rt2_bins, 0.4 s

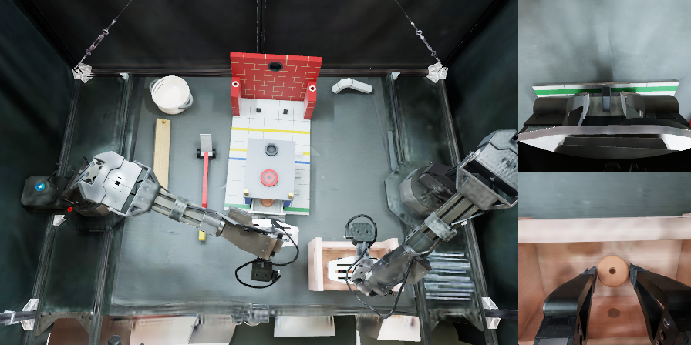R -200 -235 37, 24 -2 -97, -1 -100 2, 35. L -86 -15 74, 36 -3 -93, 10 100 1, 34. Camera -256 16 965, 33 -1 -95, -1 -100 1

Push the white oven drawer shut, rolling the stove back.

0 128 128 128 128 128 128 255 136 127 128 128 128 128 116
